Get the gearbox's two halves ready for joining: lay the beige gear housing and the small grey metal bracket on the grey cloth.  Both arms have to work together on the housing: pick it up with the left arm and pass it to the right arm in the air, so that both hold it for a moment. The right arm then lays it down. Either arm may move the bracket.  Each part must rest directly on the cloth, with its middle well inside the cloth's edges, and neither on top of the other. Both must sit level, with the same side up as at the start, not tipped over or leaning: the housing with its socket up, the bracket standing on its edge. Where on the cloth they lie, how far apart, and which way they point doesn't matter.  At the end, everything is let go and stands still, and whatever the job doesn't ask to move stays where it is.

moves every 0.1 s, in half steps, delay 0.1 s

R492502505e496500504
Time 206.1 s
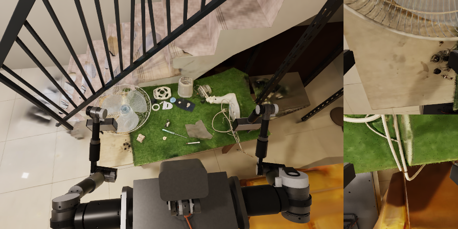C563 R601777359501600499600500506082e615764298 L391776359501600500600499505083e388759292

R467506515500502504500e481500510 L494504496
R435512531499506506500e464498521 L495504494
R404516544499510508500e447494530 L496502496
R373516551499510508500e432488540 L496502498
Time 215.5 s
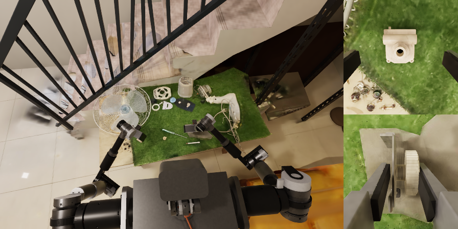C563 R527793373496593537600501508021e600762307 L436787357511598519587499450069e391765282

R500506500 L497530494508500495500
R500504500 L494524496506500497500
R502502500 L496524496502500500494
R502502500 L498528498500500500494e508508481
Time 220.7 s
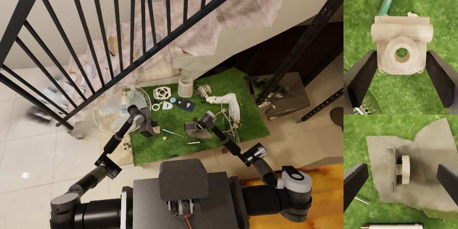C563 R528784373498593537600499508060e598760311 L464772362526596502505501400040e396751306

R500494500 L512490503500512500500
R500494500 L510490503500510500500
R500494500 L510492503500508500500
R500496500 L508494503500506500500
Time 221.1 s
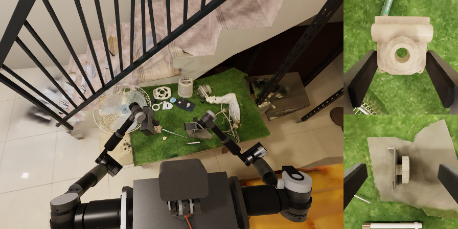C563 R528783373498593537600499508060e598759311 L467771363526596500498500400040e397748309

R500496500500500500507 L508494503500506500500
R500496500500500500507 L508496503500508500500
R498496500 L506496503500506500500
R500496502 L506494503500504500500
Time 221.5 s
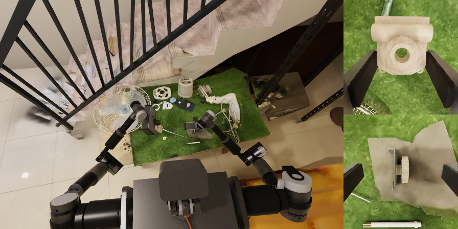C563 R528782373498593537600499508067e598759312 L468770363526596498493500400040e398747311

R500496500 L506494501500506500500
L504496500
R500498500 L504496502500504500500
L504498502
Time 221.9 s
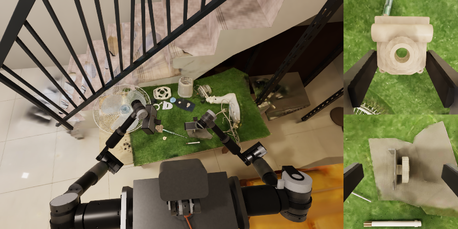C563 R528782373498593537600499508067e598759312 L469769364526596497489500401040e398746312

R500498500 L504498500500504500500
R498496500 L504496500
L504496502500504500500
L506496501
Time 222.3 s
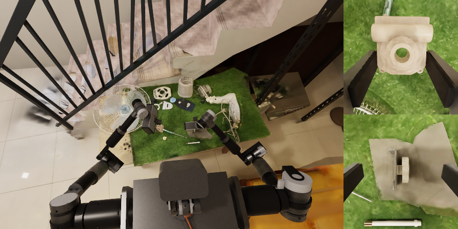C563 R528781373498593537600499508067e598759312 L470768364526596497487500401040e399745313

R500498500 L504496500500504500500
R500496500 L504498500
L504498502502504500500
L504496502
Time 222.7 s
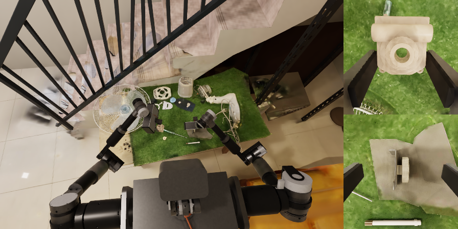C563 R528781373498593537600499508067e597759312 L471768364526597496484500401040e399744314

R500498500 L504496500500502500500
Le492494505
Le490494505
hold
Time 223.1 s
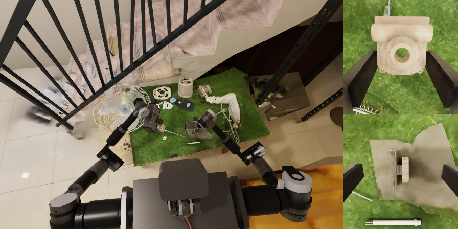C563 R528781373498593537600499508067e597759312 L472767363526596496482500402040e399743315

hold
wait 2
R496500502500496500500e502500502
R480498504502484502500e510496505
R461498505506466504500e519494510
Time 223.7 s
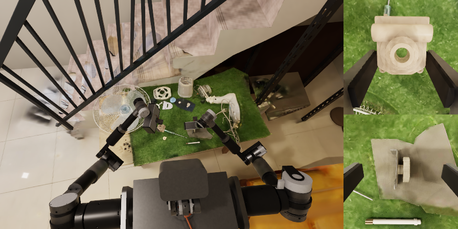C563 R525780373494593537599501514067e599758313 L472767364526596496482500402040e399743315

R447496506507452507500e529490515
R436494501509444511500e536486519
R426488496511438513500e540484522
R427484488513436513500e542482522
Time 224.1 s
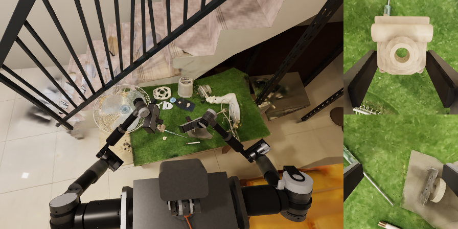C563 R510778372470588536584506554067e605756317 L472767364526596496482500402040e399743315

R425478480517434517500e548478522
R430470472518436522500e550476522
R440464471518444522500e546476520
R450462474518452522500e542476520
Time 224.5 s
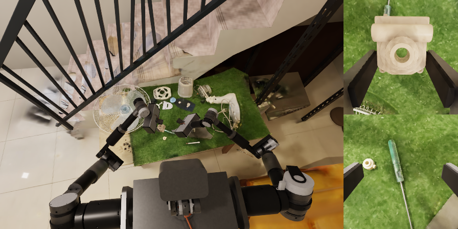C563 R494771366441577526547507588067e614751321 L472767364526596496482500402040e399743315

R462460477516460521500e541478516
R471458481514468521500e537480513
R479462488512476519500e531482511
R488474495509484513500e521486508
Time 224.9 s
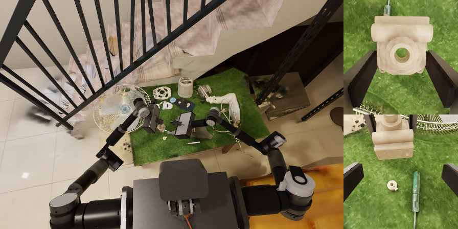C563 R486762362424563516522502598067e621747324 L472767364526596496482500402040e399743315

R494486497505492506500e512492505
R498496500e504498500
hold
hold
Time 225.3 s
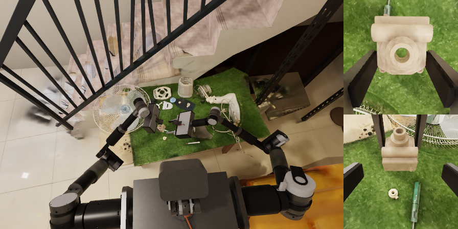C563 R485760362422560515518500598067e622746325 L472767364526596496482500402040e399743315

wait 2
R482512502e484504501
R447536506500502498500e453510504
R440542503e446512503
R468520497e472506502
R492504497
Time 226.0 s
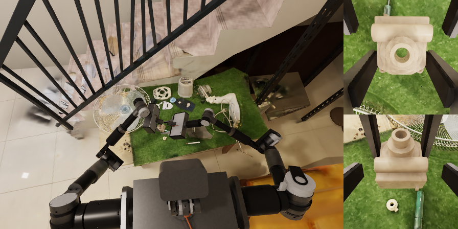C563 R476766362422561515519500598067e616747326 L472767364526596496482500402040e399743315

hold
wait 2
R500500500500500500494
R500500500500500500494
R500500502500500500487
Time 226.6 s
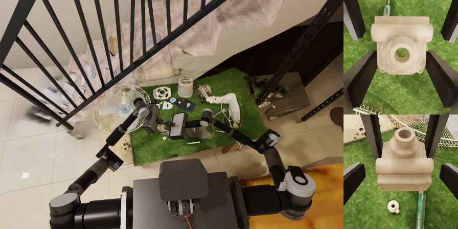C563 R476766362422561515519500598063e616747326 L472767364526596496482500402040e399743315

R500500500500500500487
R500500500500500500487
R500500500500500500487
R500500500500500500487
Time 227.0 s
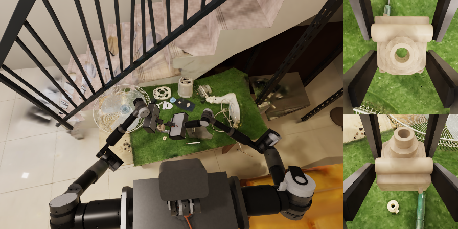C563 R476767362422561515519499598041e616747326 L472767364526596496482500402040e399743315

R500500500500500500487
R500500500500500500487
R500500500500500500494
R500500500500500500494
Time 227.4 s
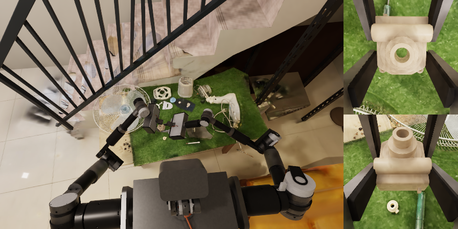C563 R476767362422561515519499598039e616747326 L472767363526596496482500402040e399743315

R500500500500500500494
R500500500500500500504
hold
hold
L500500500500500500520
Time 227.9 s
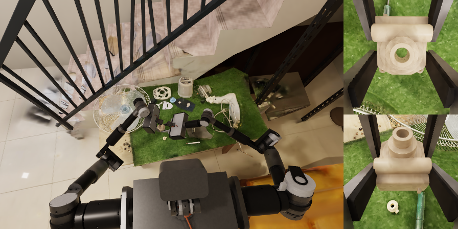C563 R476767362422561515519499598039e616747326 L472767363526596496482500402040e399743315

L498502500500500500520
L500500500500500500506
hold
hold
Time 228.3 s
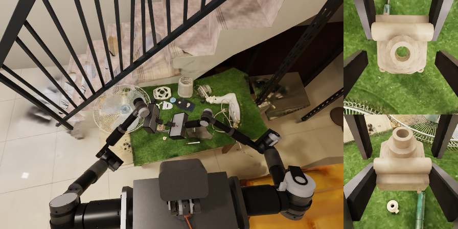C563 R476767362422561515519499598039e616747326 L472767364526596496482500402059e398743315

hold
L488486503
L476470504
L459458509
L449454512
L443452513
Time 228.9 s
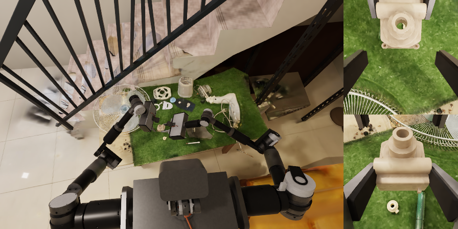C563 R476767362422561515519499598039e616747326 L464760365525597495482500402059e395740317

L441452513
L467472509
L492492503
hold
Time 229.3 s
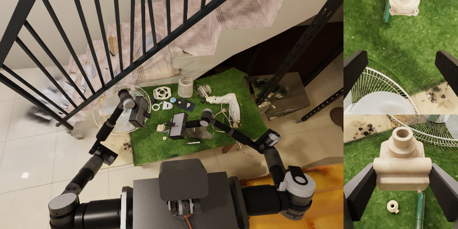C563 R476767362422561515519499598039e616747325 L455753367525597496483500401059e391737319

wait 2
R506502503e502502498
R523510512500500496500e509506491
R546518524499498494500e516514479
R568524530497494494500e525520470
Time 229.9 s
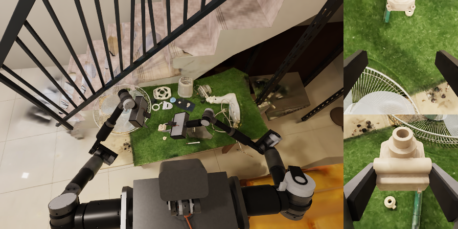C563 R481768365424563514517499598039e618749323 L455753367525597496483500401059e391737319

R589532534497494494500e533522461
R604536531496492496500e540524453
R618538526494490497500e543524447
R627538519496488498500e543520447
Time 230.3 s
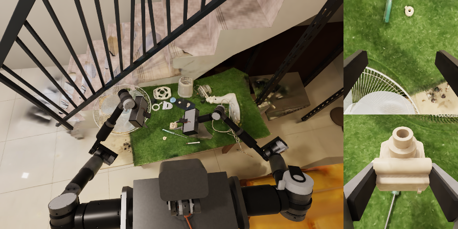C563 R502775371425566507509501600039e625753314 L455753367525597496483500401059e391737319

R630532511496486502500e543518445
R624524503498486504500e541514447
R621520498499488506500e540510449
R607514493501488508500e536508453
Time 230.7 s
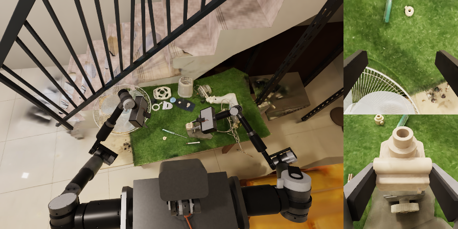C563 R529780371424564497498502600039e634756303 L455753367525597496483500401059e391737319

R589508492501490508500e529504462
R567506494501494506500e522502472
R541504495502496504500e513500483
R514502499e506500495
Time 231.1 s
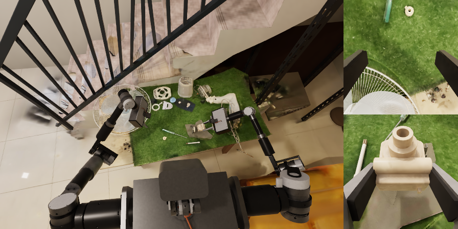C563 R543782370421561493492500600039e639757297 L455753367525597496483500401059e391737319

R502500500
hold
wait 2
R500512500
R500524500
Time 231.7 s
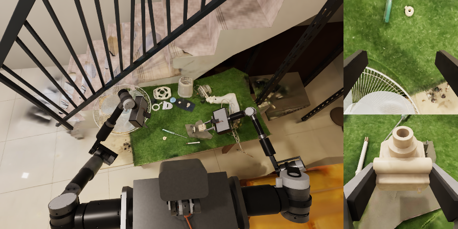C563 R544782370421560493491500600039e639757296 L455753367525597496483500401059e391737319

R500528498
R500524498
R500524500
R500528500
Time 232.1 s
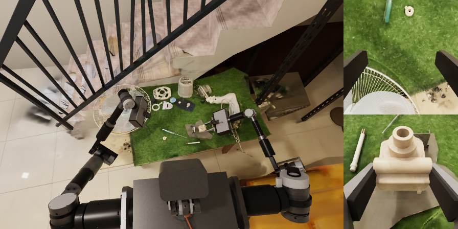C563 R545788370421560493492500600039e639758295 L455753367525597496483500401059e391737319

R500528498
R500524498
R498522500
R498526500
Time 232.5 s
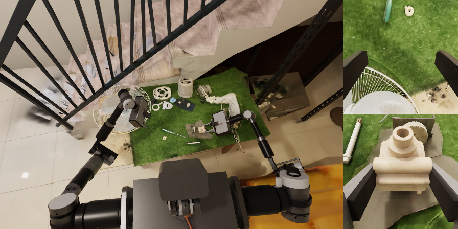C563 R545793370421560493492500600039e638759294 L455753367525597496483500401059e391737319

R500516498
R500510498
R498508500
R500504500500500500519
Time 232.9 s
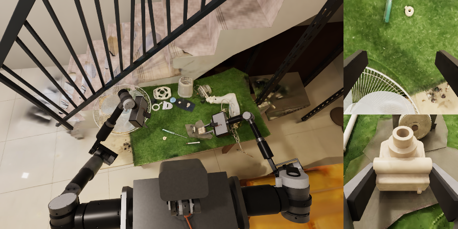C563 R545796370421561493492500600039e637760293 L455753367525597496483500401059e391737319

R500502500500500500519
R500502500500500500506
hold
hold
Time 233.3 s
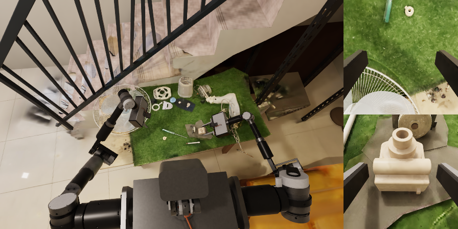C563 R545796370421561493492500600058e637759293 L455753367525597496483500401059e391737319

hold
R500486500
R500472500
R508454501
R518442502
R528436506500500500510
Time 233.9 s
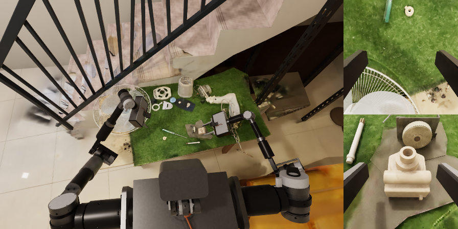C563 R546789369421561493491501600058e639758294 L455753367525597496483500401059e391737319

R532434507500500500510
R518462504
R504492502
hold
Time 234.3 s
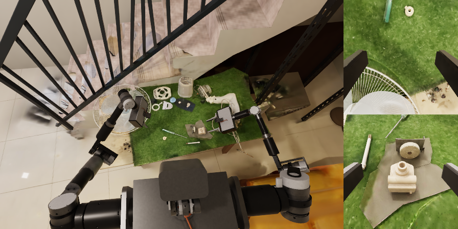C563 R550779370420560493492500600068e642756296 L455753367525597496483500401059e391737319

hold
hold
hold
hold
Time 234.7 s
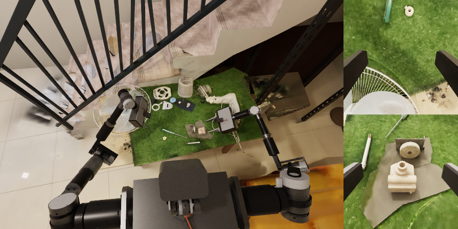C563 R550779370420560493492500600068e642756296 L455753367525597496483500401059e391737319

hold
hold
hold
hold
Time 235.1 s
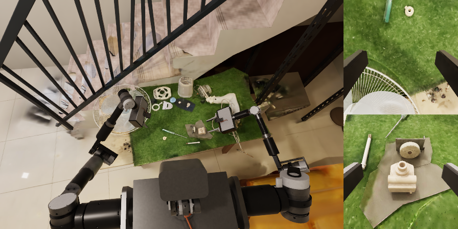C563 R550779370420560493492500600068e642756296 L455753367525597496483500401059e391737319

hold
hold
hold
hold
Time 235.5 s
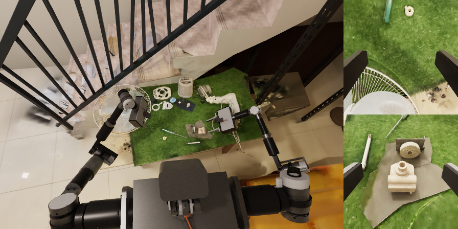C563 R550779370420560493492500600068e642756296 L455753367525597496483500401059e391737319

done
